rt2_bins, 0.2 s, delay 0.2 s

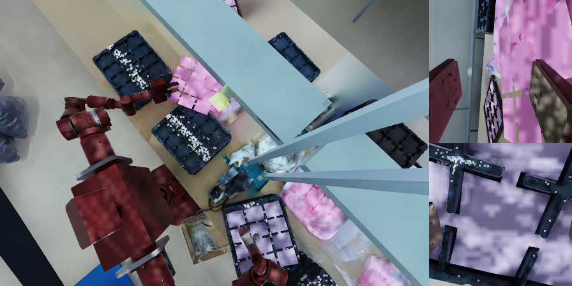R 343 -410 166, 3 1 -100, 2 -100 -1, 74. L 407 497 208, 96 -4 -28, -28 -15 -95, 39. Camera 350 -56 1152, 9 16 -98, 87 -49 0

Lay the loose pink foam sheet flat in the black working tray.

0 128 128 128 128 128 128 0 98 127 103 139 139 140 123
